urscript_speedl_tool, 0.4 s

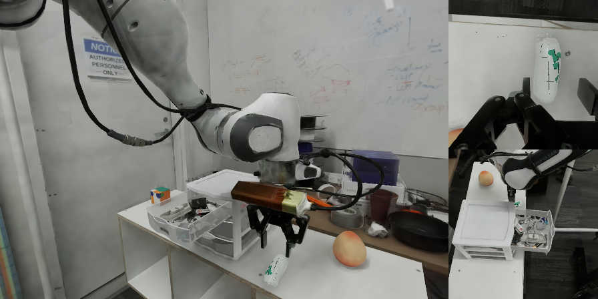R 109 326 458, -1 100 -1, -83 0 56, 57. Camera 396, -1 19 98, 100 3 0

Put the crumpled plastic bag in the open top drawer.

speedl(in_tool([0.005, -0.001, 0.092, -0.01, 0.01, 0.02]), a=5)
rq_move(90)
